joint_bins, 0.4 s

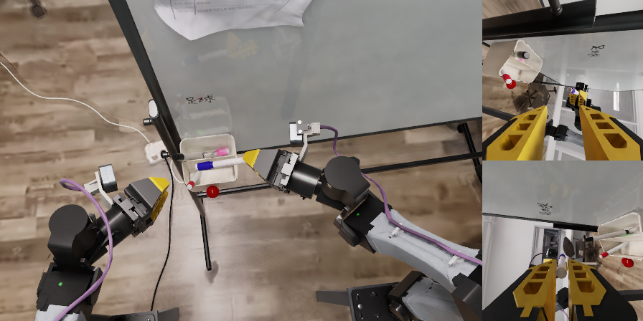R joints 36 81 31 43 -23 79, 294 -20 1146, 51 85 -11, 7 -17 -98, 11. L joints -12 49 22 7 38 -78, 255 149 1135, 60 -76 -26, 16 -21 97, 40. Camera 61 23 1914, 29 -3 -96, -11 -99 0

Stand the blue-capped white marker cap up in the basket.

126 133 124 146 125 146 0 111 156 126 178 127 114 110
